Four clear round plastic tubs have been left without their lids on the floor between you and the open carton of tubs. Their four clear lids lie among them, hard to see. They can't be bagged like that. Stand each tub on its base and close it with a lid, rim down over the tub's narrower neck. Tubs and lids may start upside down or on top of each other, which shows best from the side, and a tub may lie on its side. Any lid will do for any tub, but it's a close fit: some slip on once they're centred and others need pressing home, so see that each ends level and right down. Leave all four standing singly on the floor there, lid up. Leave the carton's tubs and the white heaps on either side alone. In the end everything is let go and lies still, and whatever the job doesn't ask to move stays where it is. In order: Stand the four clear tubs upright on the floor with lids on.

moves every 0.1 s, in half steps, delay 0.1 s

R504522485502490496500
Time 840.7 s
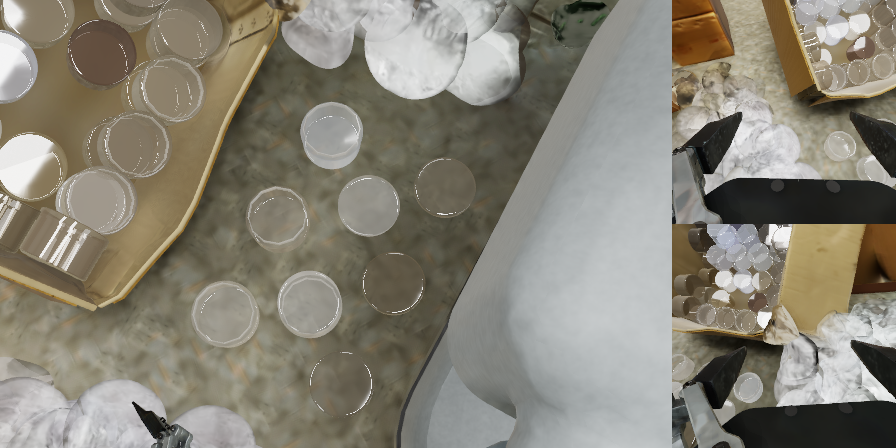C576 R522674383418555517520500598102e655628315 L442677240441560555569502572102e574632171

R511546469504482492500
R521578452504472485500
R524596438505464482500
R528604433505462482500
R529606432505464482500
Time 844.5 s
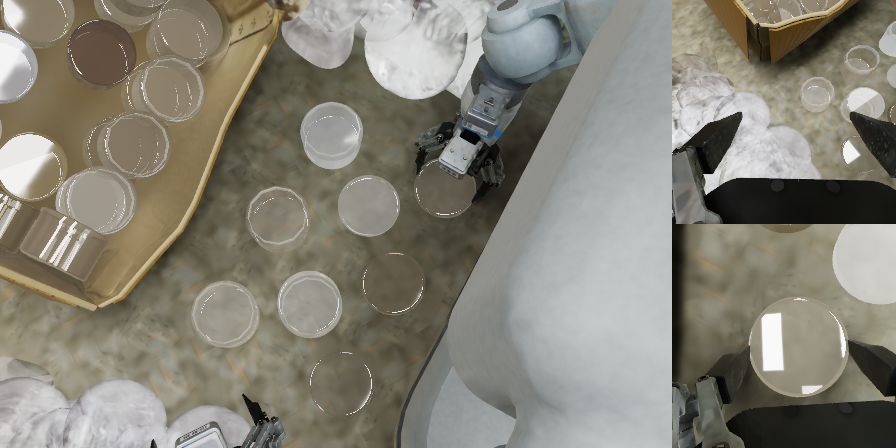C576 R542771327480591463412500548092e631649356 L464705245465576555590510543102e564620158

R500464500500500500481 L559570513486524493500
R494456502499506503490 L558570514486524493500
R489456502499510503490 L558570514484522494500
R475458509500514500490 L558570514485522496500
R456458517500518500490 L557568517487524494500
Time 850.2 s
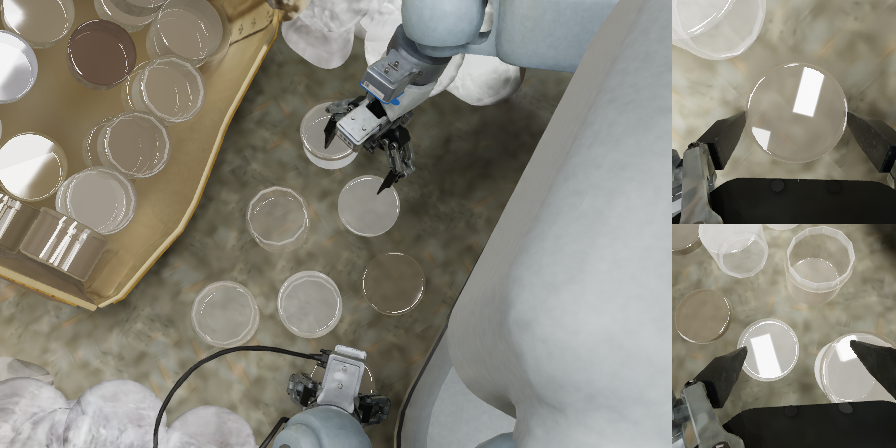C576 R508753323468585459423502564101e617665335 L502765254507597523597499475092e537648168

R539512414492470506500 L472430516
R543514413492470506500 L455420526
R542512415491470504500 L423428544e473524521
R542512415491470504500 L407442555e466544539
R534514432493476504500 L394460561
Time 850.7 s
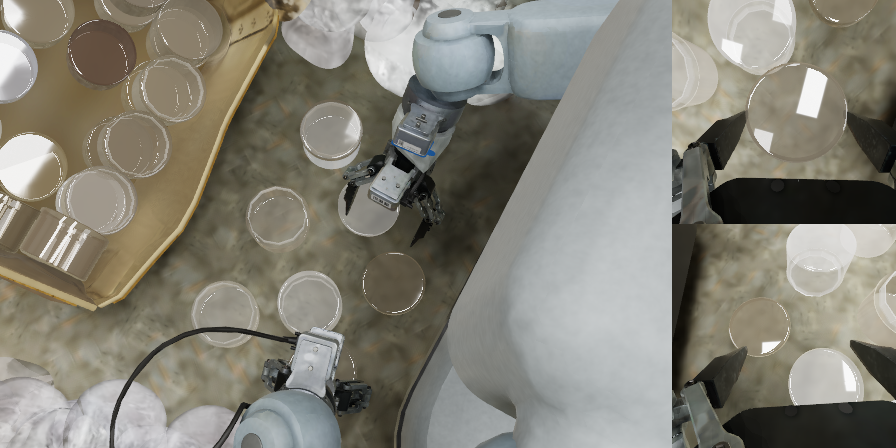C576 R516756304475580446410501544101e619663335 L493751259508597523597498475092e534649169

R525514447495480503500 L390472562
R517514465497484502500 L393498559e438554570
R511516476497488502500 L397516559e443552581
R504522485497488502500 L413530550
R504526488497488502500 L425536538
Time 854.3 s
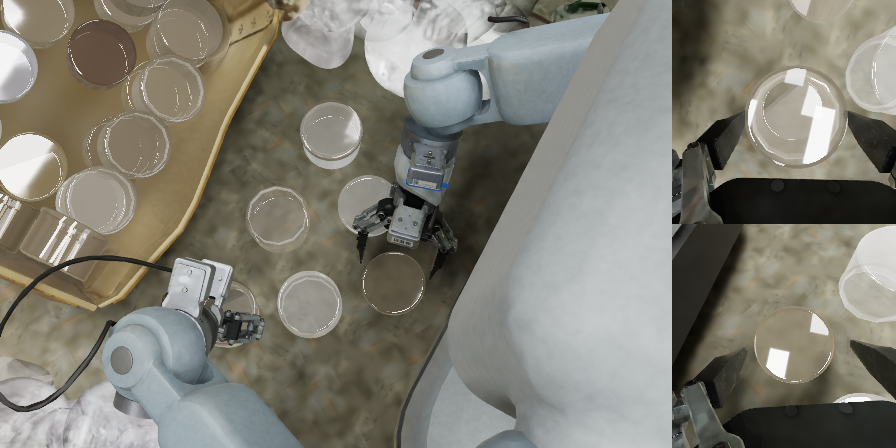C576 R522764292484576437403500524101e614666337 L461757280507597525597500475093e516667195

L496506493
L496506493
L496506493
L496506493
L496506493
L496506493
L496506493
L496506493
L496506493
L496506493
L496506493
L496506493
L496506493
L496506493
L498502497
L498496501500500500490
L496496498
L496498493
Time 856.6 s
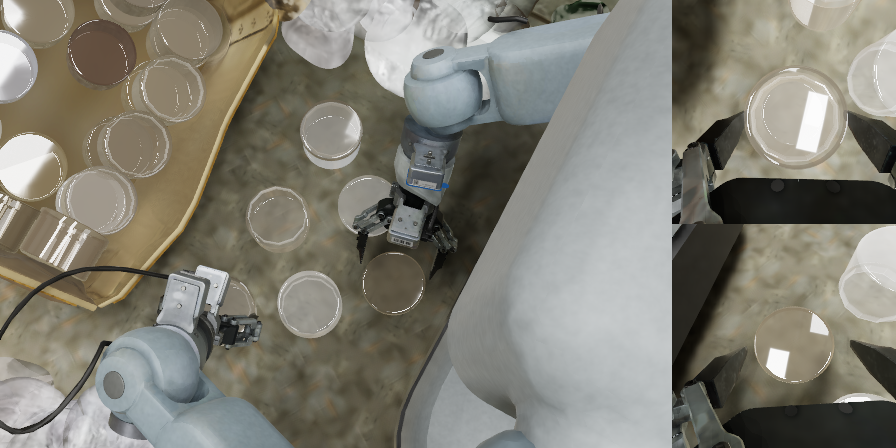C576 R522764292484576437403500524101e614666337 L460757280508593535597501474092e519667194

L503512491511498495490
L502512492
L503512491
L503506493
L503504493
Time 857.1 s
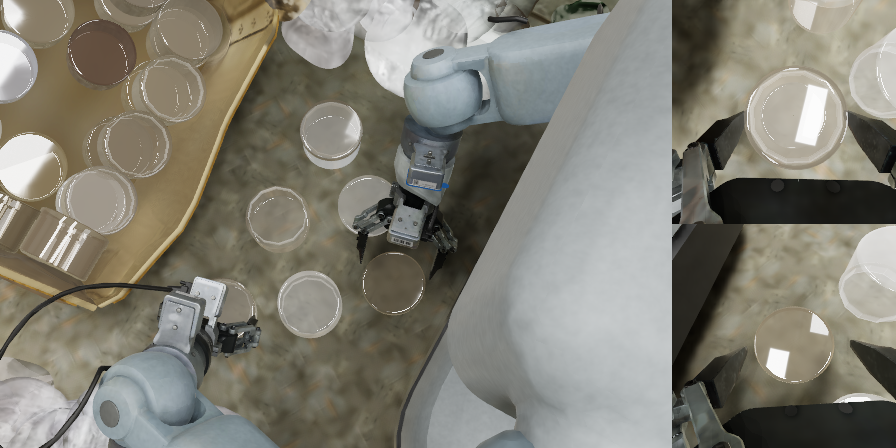C576 R522764292484576437403500524101e614666337 L460759280510591540597501475092e520667193

L503504493
L503504493
L503504493
L503504493
L503502493
L501502494
L502502496
L501502497
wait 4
R501518490 L501500497497500499514
R499536481 L501500497497500499510
R504538481 L501482502500500500507
R505532489 L498460511
R503520498 L499466510501502502500
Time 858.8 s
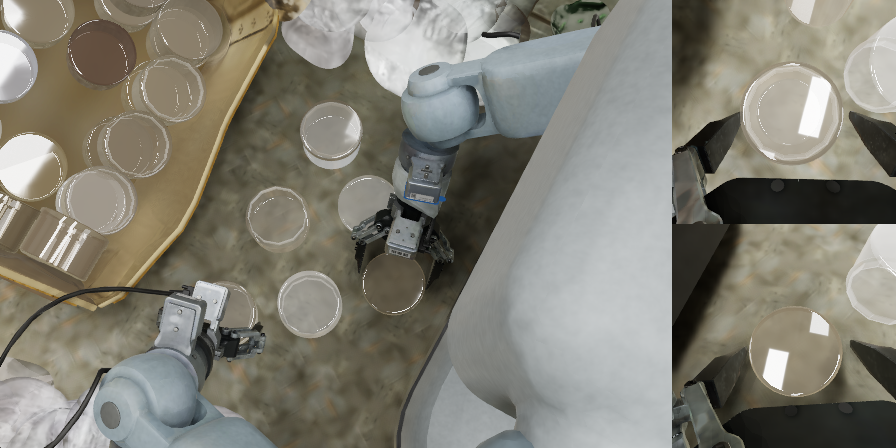C576 R521770289484576437403499524101e612667335 L461757278511592538597499475100e520666192

R504508499 L507480510
R503502501500500500471 L524486511498506504500
R502502499500500500471e500498514 L535484510495508503500e499490481
R503502501500500500480e500498514 L546480515493510504500e498488479
R506502501502500499481 L549478516492512506500
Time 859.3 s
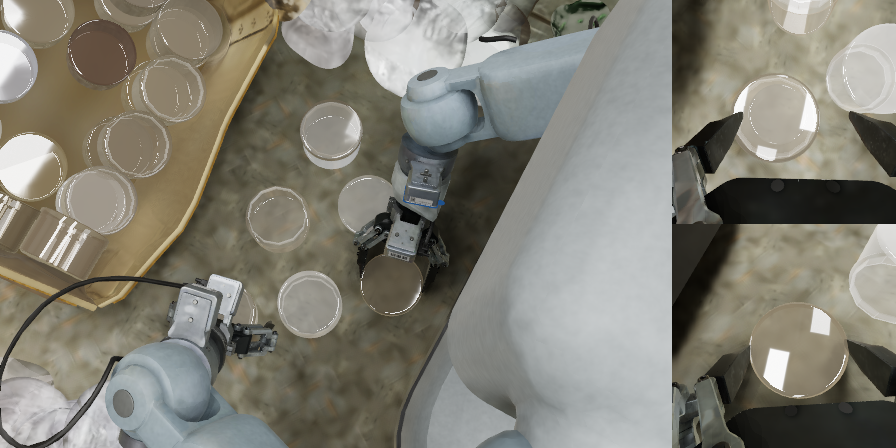C576 R521771288484576437403499524092e612667336 L467754278510594532596500471100e521665189

R504484502502500499481 L558476519493514504500
R503466501500500500481 L556476516493512504500
R491446504498508501490 L556476516493512504500
R486434504500516500490 L555476518493512504500
R465432516501522502490 L547480517495510503500
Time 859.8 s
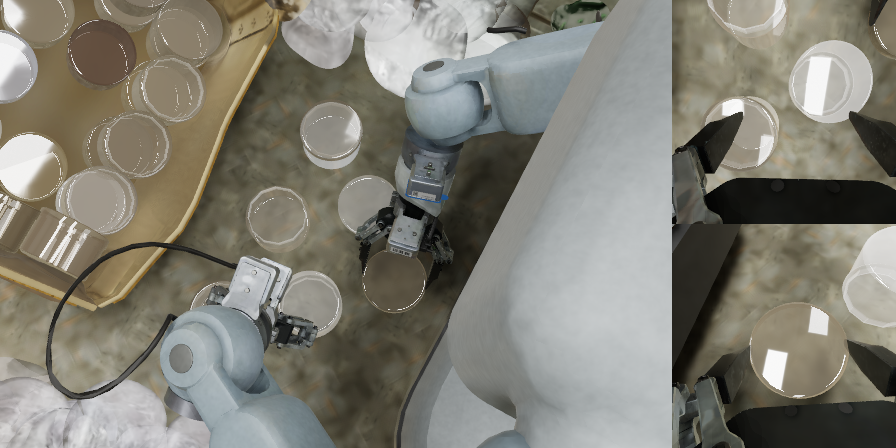C576 R521764289482577438404500528092e614666336 L480751279509597524592500462100e522663187

R445432525499526503490 L539484515497508502500
R416450544499528503490 L527490511497508502500
R397466552499528503490 L522494512497508502500
R384476563499528503490 L512500511498506504500e516510516
R385482565498528501490e438524515 L509502513498506504500e519512518
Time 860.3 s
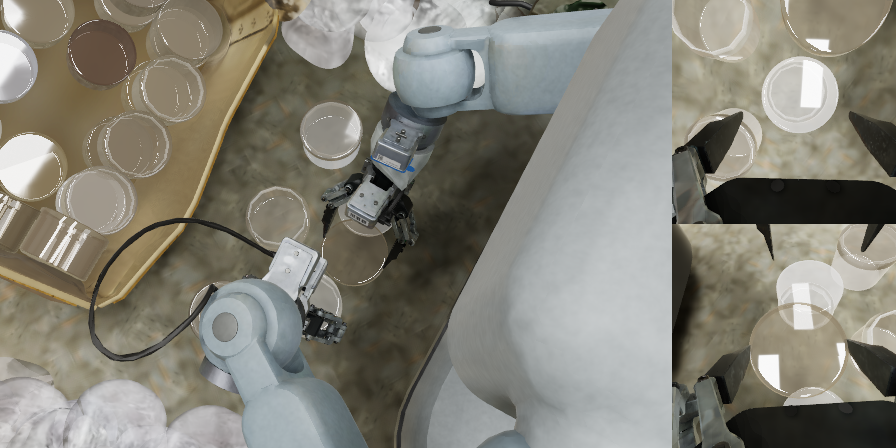C576 R503752299468576444413500549092e613666334 L488750280509598517589500455100e522663187

R396488560500528500490e441518520 L511506512
R406494553501524502490 L506508508498504501500
R433506533500518500490 L501508509
R453518524500514500490 L501506512498504501500
R473522513500510500490e482502517 L498504511
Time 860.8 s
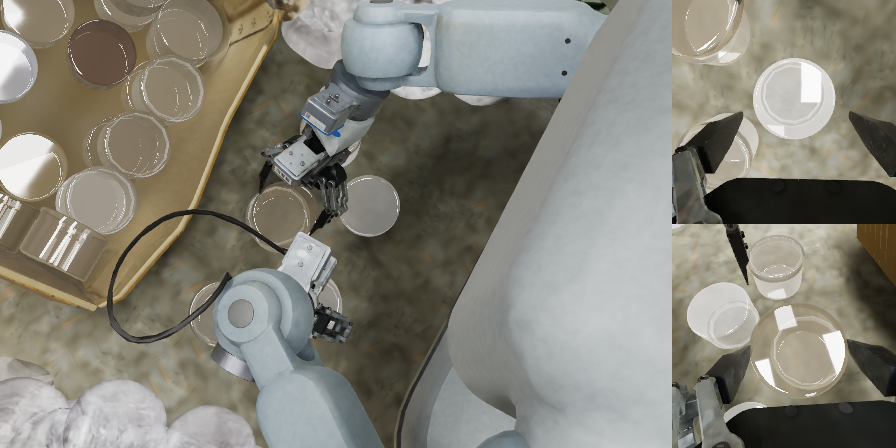C576 R481751311457576452425499566092e600671335 L490753280508599514588499452100e525665189

R482522509500508500490e488500522 L499500513e516508513
R495514503 L497496509e518506512
R499506498 L498494508
L496494508
L497494509
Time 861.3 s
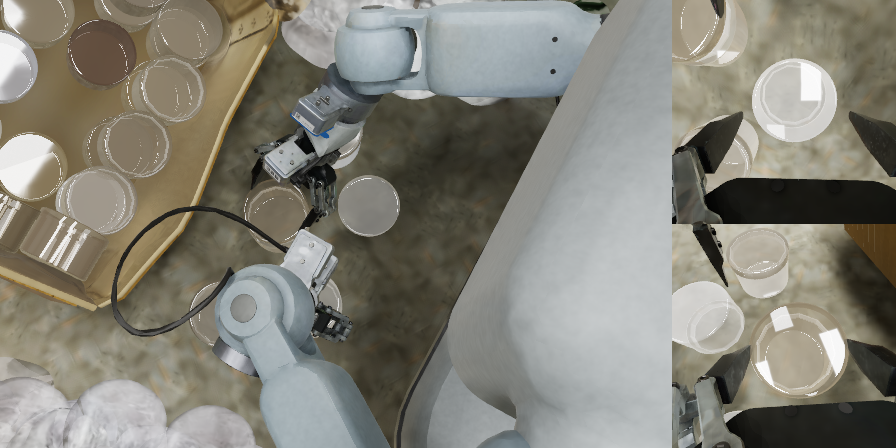C576 R478754313455576454428499569092e598671336 L490754280508599513587499451100e526666191

L497494509
L496494508
L496496505
L498498504
hold
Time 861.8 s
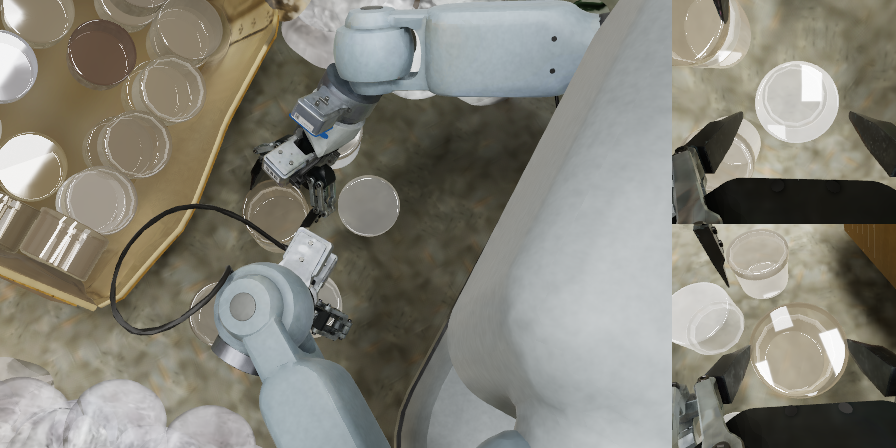C576 R478754313455576454428499569092e598671337 L490753281508599513587500451100e526666191

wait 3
R502502499
R505506497
R505508497
R503506498e501496519
R502504499e501496523
R501506502
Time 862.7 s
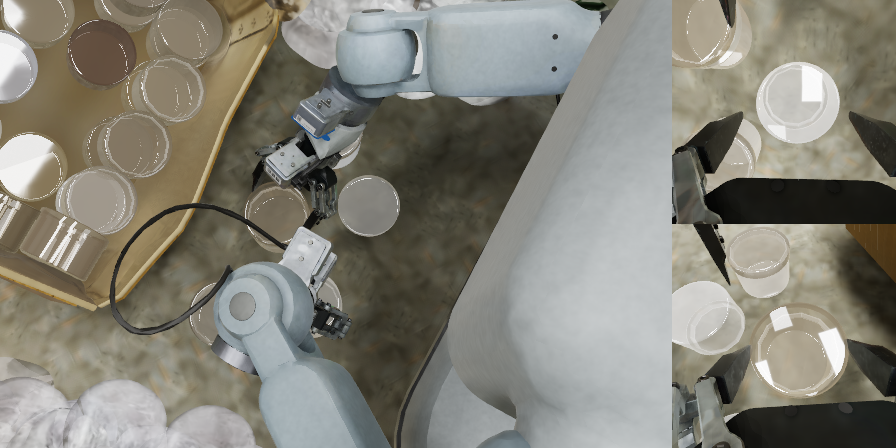C576 R478755313454576454428500570092e598671338 L490753281508599514587500451100e526666191

R501504497
R499504498
R500508500
R500510500e497498514
R499510498e497498517
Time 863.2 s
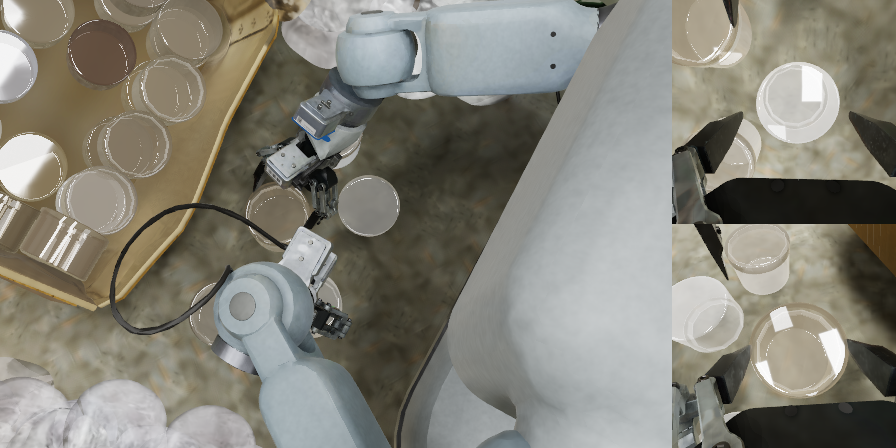C576 R478757313454576454428500570092e598671340 L490753282508599514587500451100e526666191

R502512499
R502508499
R502508499
R500504500
hold
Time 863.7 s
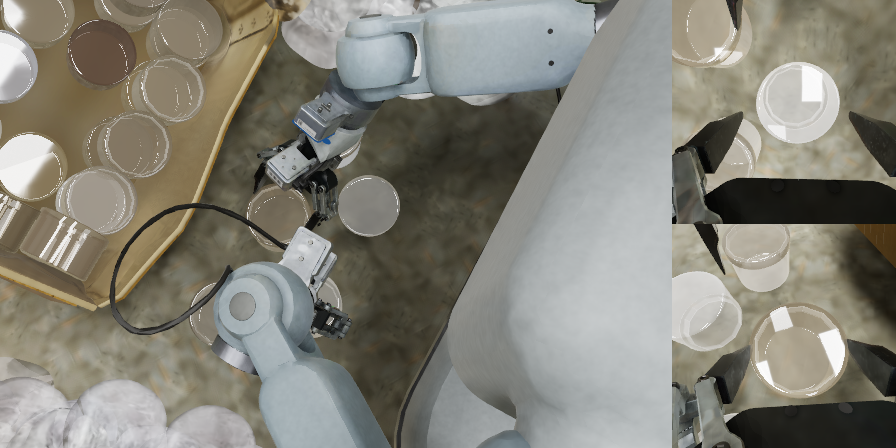C576 R478758313455576454428500570092e597670342 L490753282508599514587500451100e526666191

R499498498e499496513
Re500496514
hold
hold
hold
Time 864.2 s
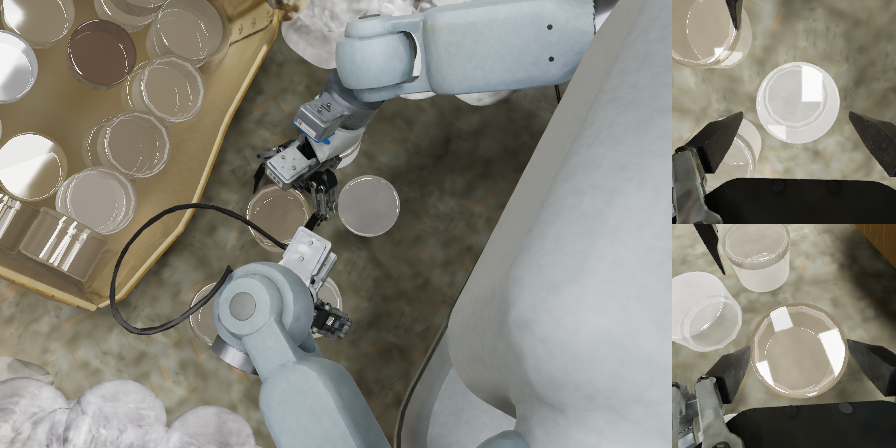C576 R478758313455576454428500570092e597670343 L490753282508599514587500451100e526666192

hold
R500498500500500500514 L504526502
R500498500500500500511 L507552503
R500482500500500500508 L511554498
R500466500 L508542497
R500500500 L500500500500500500500
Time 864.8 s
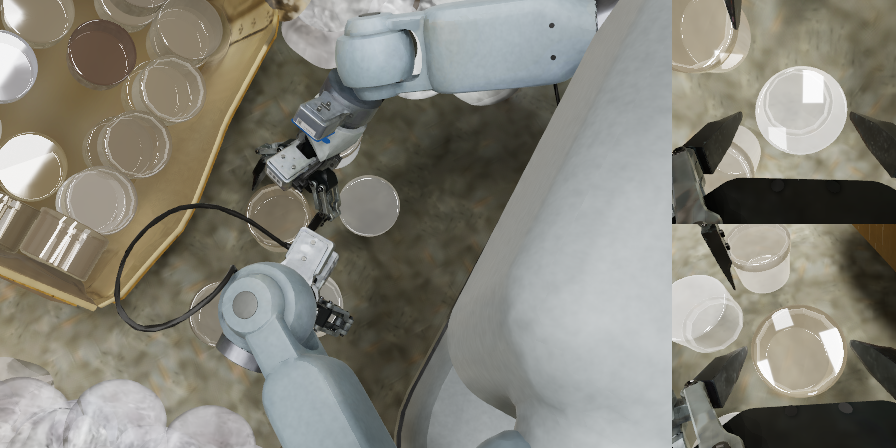C576 R479756313455577454428500570101e598670343 L490757283507599515587501451102e527667193

R500500500 L500500500
R504500499 L499510498
R500494500 L499504498
hold
hold
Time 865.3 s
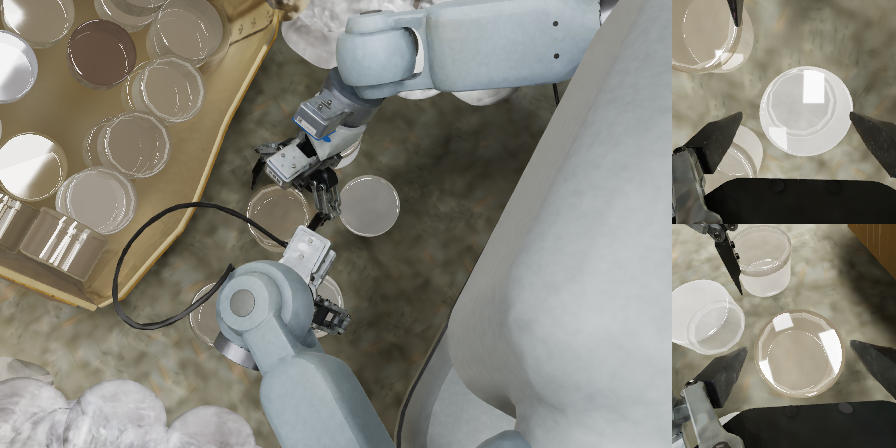C576 R479755312455576454428499569101e599670344 L489757284508599515587501451102e527667193

hold
R501492502 L508498490
R498484501 L513494484
R503482498496502498500 L510498486
R509484496494502494500 L503504493
R521478496486504490500 L501514497e514504510
R526468495481508489500 L501524497e517506515
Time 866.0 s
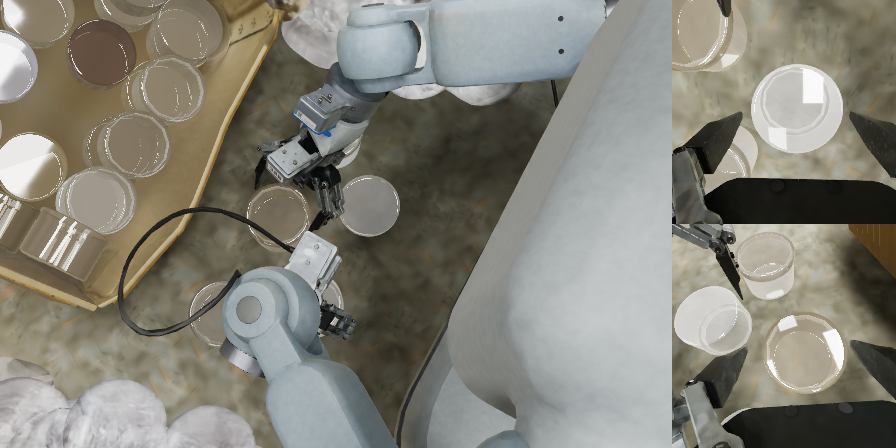C576 R481751311457576451429505570101e600669344 L491757282507599515587501451102e528666192

R521460503479510487500 L504528499
R519454504477508484500 L502528496
R511450509478508486500 L501520497
R507448514478510486500 L502514499
R507446514477510487500 L500506500
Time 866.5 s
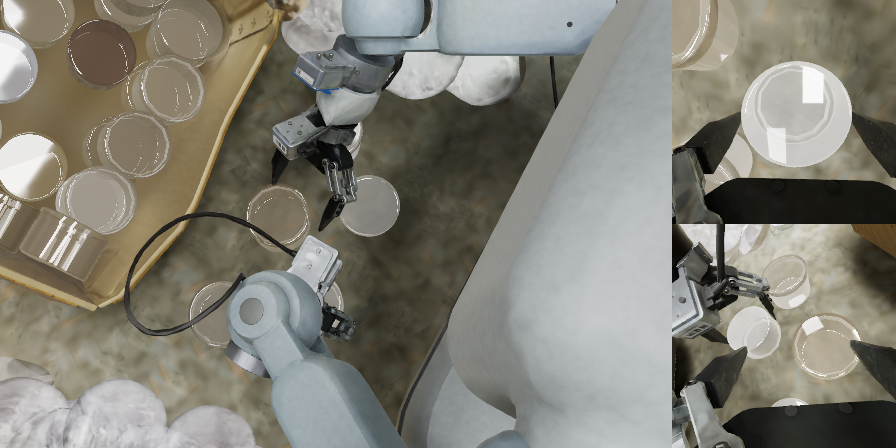C576 R487739311464569437438532572101e601668346 L491763282508599515587501451101e530667194

R506446516478508488500
R507448514478508486500 L500500500498500501470
R507448514478508486500 L500500500498500501470
R507448514478510486500 L501500502500500500479
R507448514478510486500 L500500500500500500482
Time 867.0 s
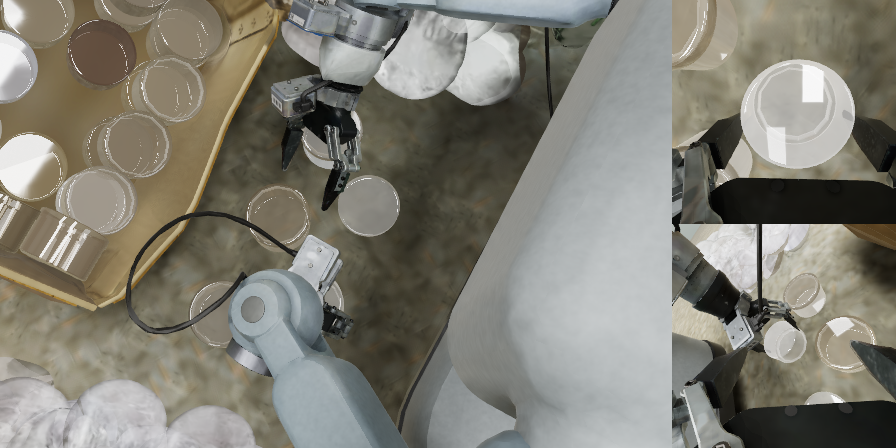C576 R490727313467560427448553567101e601666352 L491763282507599514587501451091e530667194

R509448513478508486500e504390697 L500482500500500500482
R514456517481508479500e497372711 L500464500500500500482
R530456516478508471500e491374681 L498450501511496498490
R535456517476508471500e493394630 L499446503521492491490
R530456516477508477500e493418587 L499430503532488486490
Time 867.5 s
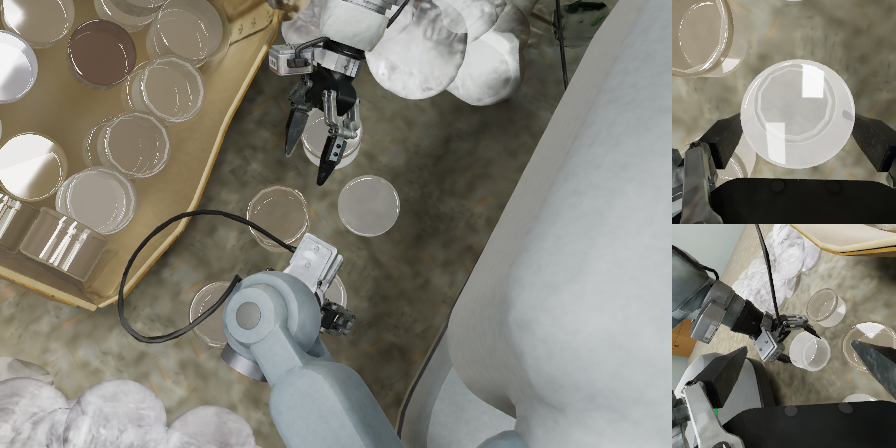C576 R492711315467545417463575555101e601649379 L493754283511597522588500453091e533665191

R521458513479506483500 L499412510540484485490
R516454506478506486500 L501408509542482484490
R512452511478508486500e493446540 L502408511541482482490
R515454512479506483500e492442542 L502410511541482482490e540468466
R514456510480506484500 L503410512541482482490e539470469
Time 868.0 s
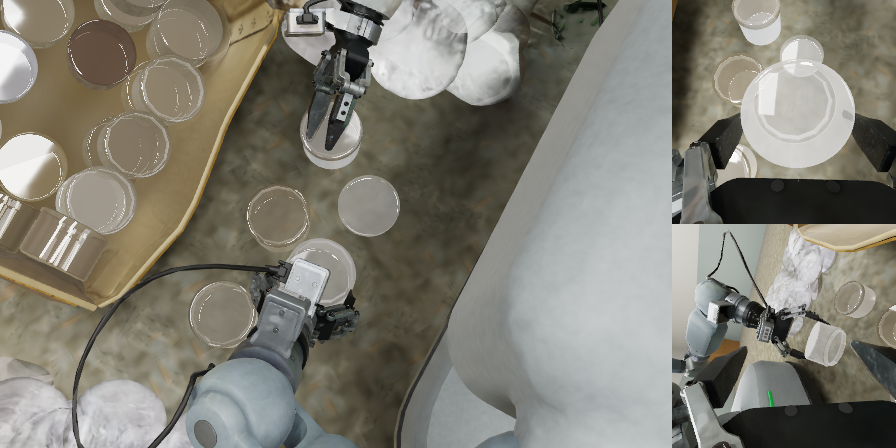C576 R495699318467532411477588541101e601634392 L495732288520579557594501466091e543659183

R514454507478506486500 L504414507538482482490
R514452507477506484500e496448529 L505414511541482482490
R513454508480506484500e493446529 L508414512541484482490
R514456507481506486500 L508416512540482481490e538478492
R512464504482506488500 L509414513542482479490e533476488
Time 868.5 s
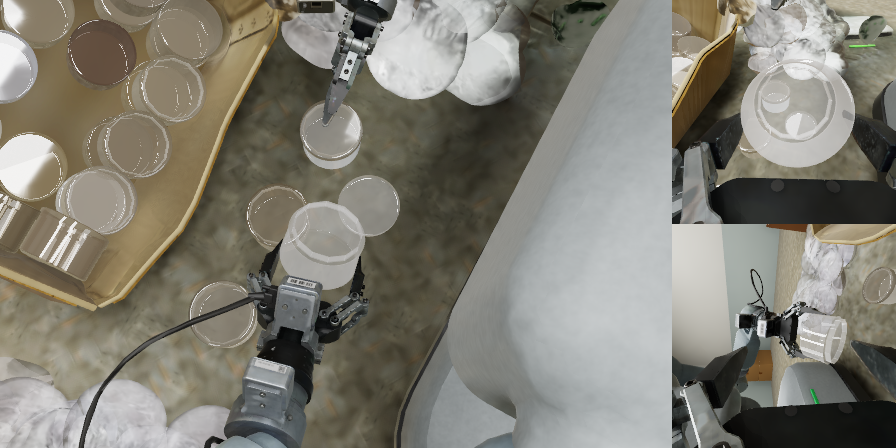C576 R498684320464517408494598521101e600622399 L496704294520542589598494481091e556653180

R510472501485504488500 L512418511539484479490
R508478494487504492500 L511418512539484479490
R506482491488504493500 L512416514542484479490e528482498
R504486485487504492500 L510438515535486484490e511484488
R503490483486504490500e488490508 L516460516524492486490
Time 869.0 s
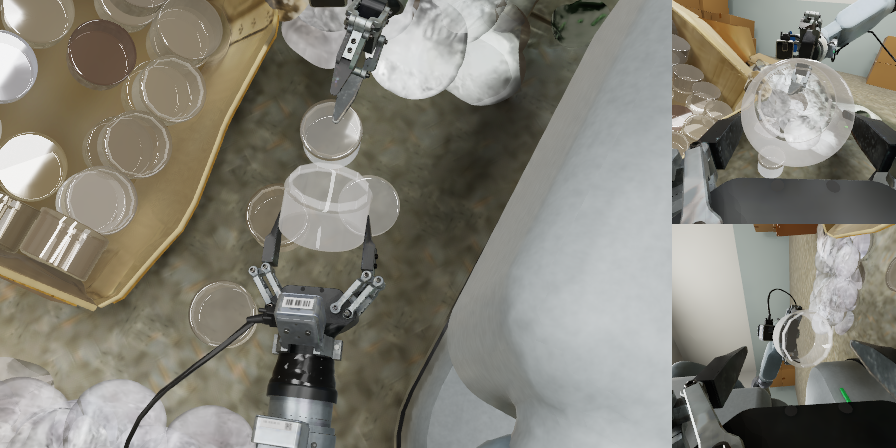C576 R500678319460508409503600508101e600617401 L498682298510503599598482491091e563650180

R502494482489502491500e484490508 L511472524523494487490
R502498482491502494500 L508478531524492489490
R502498484493502497500 L506490530516494492490e486508500
R501500487495502496500 L505498526512496492490e474504486
R498502494e487492506 L506502513505500497490
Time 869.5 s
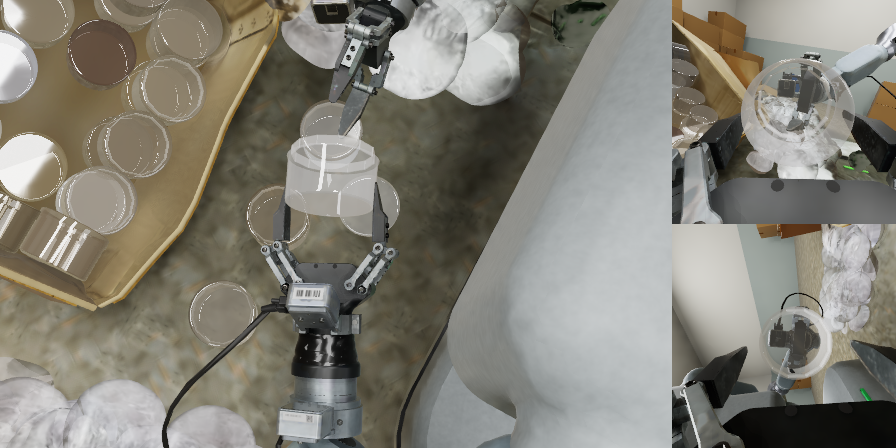C576 R500677316459504409508600500101e598616402 L499677304503486599597475493091e564650182

R499502496e487492506 L506504506
hold
hold
hold
R499502496
R501502490503500501500
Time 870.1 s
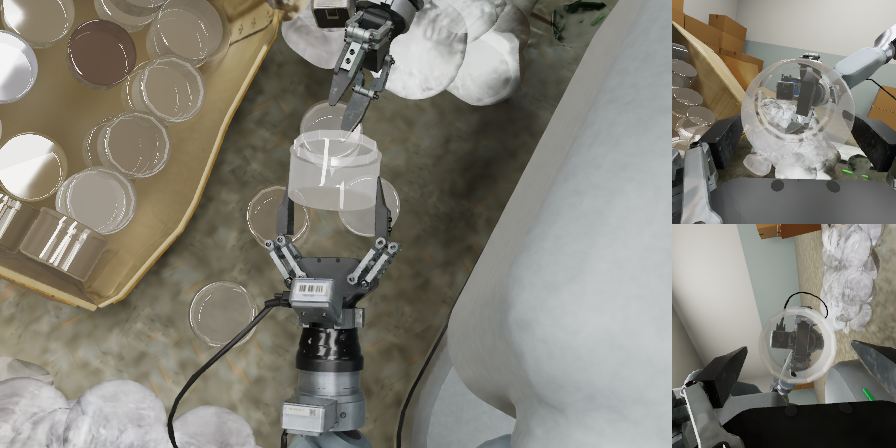C576 R500677315458503409509600500101e596615403 L500677305503484599596474493091e562651181

R501500480
R501498473e484494506 Le478496478
R502500470e480494506 Le474494476
R501500468
R499498469
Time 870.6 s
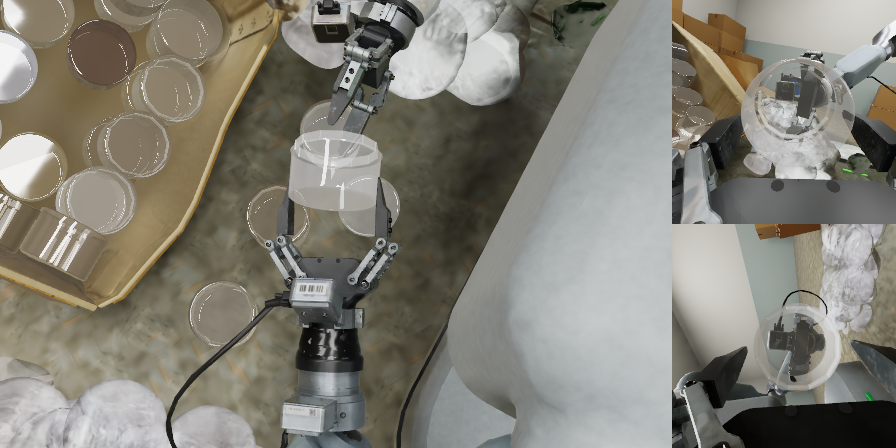C576 R500678309458505409509600501101e594615403 L500677305503485599596475493091e560650179

R500498471
R503498479
R503500486e484494506 Le483496485
R500500493e484492506 Le484496487
R502500496
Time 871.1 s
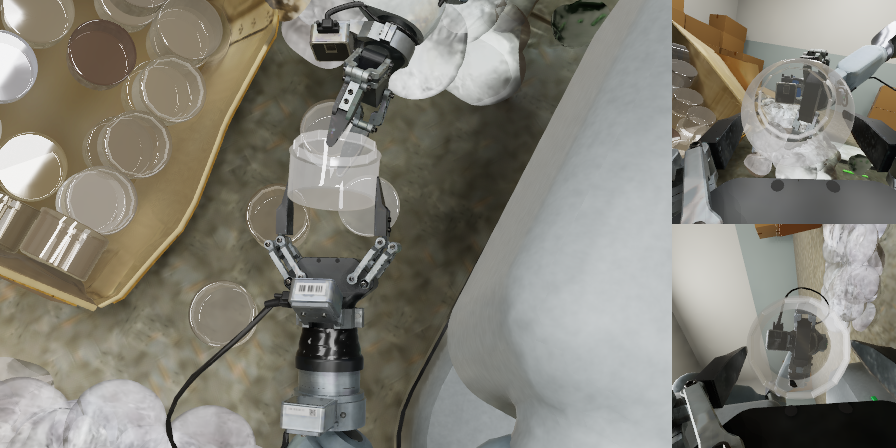C576 R500678305458504409509600501101e592615404 L500677305503485599596474493091e559650178

R500498500500500500471
R499498498500500500471
R500498500500500500480
R502498499500500500481
R502500499500500500481
